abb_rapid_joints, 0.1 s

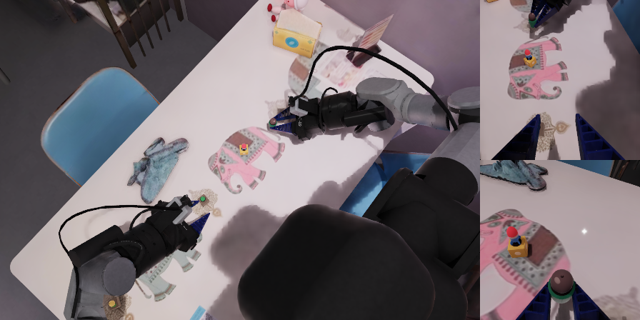R joints 5 -69 30 -81 9 -32 -35, 343 -365 56, 69 53 -50, 61 -79 0, 22. L joints -49 48 -50 -100 101 52 148, 320 -46 180, -12 -81 -57, -99 15 -1, 37. Camera 148 23 1115, 18 -22 -96, -78 -63 0
T_ROB_R: MoveAbsJ [5.0,-69.4,29.5,-80.9,9.0,-32.2,-34.6], vmax, fine, tool0;
T_ROB_R: g_MoveTo 21.6;
T_ROB_L: MoveAbsJ [-48.9,47.5,-50.0,-99.9,101.4,52.3,148.2], vmax, fine, tool0;
T_ROB_L: g_MoveTo 37.3;

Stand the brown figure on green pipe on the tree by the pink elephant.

T_ROB_R: MoveAbsJ [6.8,-66.8,26.6,-78.4,6.3,-29.6,-35.1], vmax, fine, tool0;
T_ROB_R: g_MoveTo 0.0;
T_ROB_L: MoveAbsJ [-47.0,46.0,-47.1,-99.9,99.3,54.8,147.7], vmax, fine, tool0;
T_ROB_L: g_MoveTo 38.4;
